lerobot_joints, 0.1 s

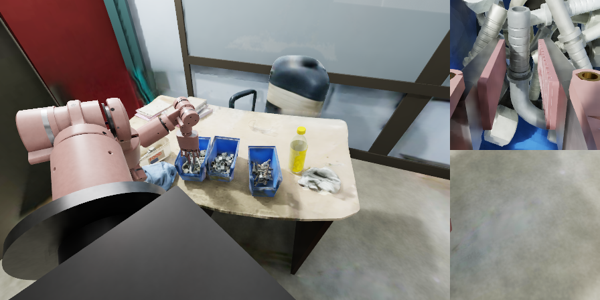R joints -101 83 115 -97 31 45 -16, 583 -455 10, 75 0 -66, 2 -100 2, 81. L joints -85 -67 81 -116 -26 108 -57, 395 618 65, 8 13 -99, 64 -77 -4, 20. Torso joints 162. Base. Head 44 42. Camera 41 39 724, 53 53 -67, 70 -71 -1
{"right_j1.pos": -101.0, "right_j2.pos": 83.0, "right_j3.pos": 115.3, "right_j4.pos": -97.5, "right_j5.pos": 30.8, "right_j6.pos": 44.7, "right_j7.pos": -16.1, "right_grip.pos": 100, "left_j1.pos": -85.4, "left_j2.pos": -66.7, "left_j3.pos": 80.7, "left_j4.pos": -116.3, "left_j5.pos": -26.4, "left_j6.pos": 108.0, "left_j7.pos": -56.6, "left_grip.pos": 24, "t1.pos": 162.0, "forward.pos": 0.0, "left.pos": 0.0, "turn_left.pos": 0.0, "pan.pos": 44.4, "tilt.pos": 41.9}

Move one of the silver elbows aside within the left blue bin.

{"right_j1.pos": -101.0, "right_j2.pos": 83.0, "right_j3.pos": 115.3, "right_j4.pos": -97.5, "right_j5.pos": 30.8, "right_j6.pos": 44.7, "right_j7.pos": -16.1, "right_grip.pos": 100, "left_j1.pos": -85.4, "left_j2.pos": -66.7, "left_j3.pos": 80.7, "left_j4.pos": -116.1, "left_j5.pos": -26.2, "left_j6.pos": 107.7, "left_j7.pos": -56.5, "left_grip.pos": 23, "t1.pos": 162.0, "forward.pos": 0.0, "left.pos": 0.0, "turn_left.pos": 0.0, "pan.pos": 44.2, "tilt.pos": 41.9}
